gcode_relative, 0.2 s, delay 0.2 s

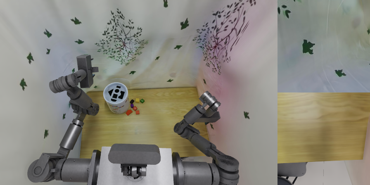R 319 -411 231, 0 -1 -100, 2 -100 1, 82. L 517 273 563, 74 6 -67, -67 -1 -74, 82. Camera -19 -18 1266, 48 2 -88, 3 -100 -1

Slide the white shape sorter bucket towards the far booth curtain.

T2 G91 G1 X2.8 Y-52.0 Z-20.6 A10.8 B1.1 C-12.2 S82.0
